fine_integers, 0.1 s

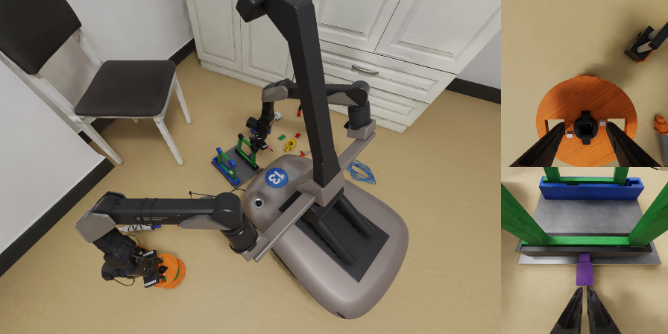R 331 -125 34, 3 35 -94, 100 -6 1, 5. L 139 607 127, -8 -14 -99, 90 -43 -1, 52. Camera -182 429 1061, 38 -38 -85, -71 -71 0
33138,-12474,3355,-20965,-19680,-3895,542,13889,60670,12696,25821,16271,-2176,5181

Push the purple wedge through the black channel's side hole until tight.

33408,-12741,3383,-21057,-19626,-3933,440,13872,60666,12699,25823,16271,-2176,1020
